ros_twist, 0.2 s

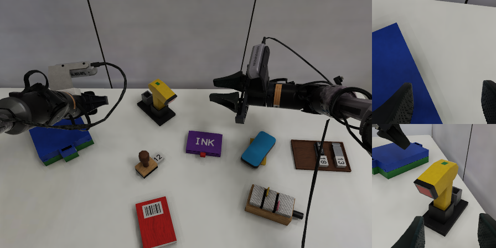R 496 -65 150, 30 94 -18, 95 -29 9, 40. L 493 277 105, 63 4 -77, 12 -99 5, 53. Camera -2 20 688, 59 -1 -80, -2 -100 0

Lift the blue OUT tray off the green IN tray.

right_twist: {linear: {x: 0.000, y: 0.000, z: 0.000}, angular: {x: 0.00, y: 0.00, z: 0.00}}
right_gripper: {position: 0.041}
left_twist: {linear: {x: -0.121, y: 0.056, z: 0.000}, angular: {x: -0.07, y: 0.40, z: 0.60}}
left_gripper: {position: 0.054}
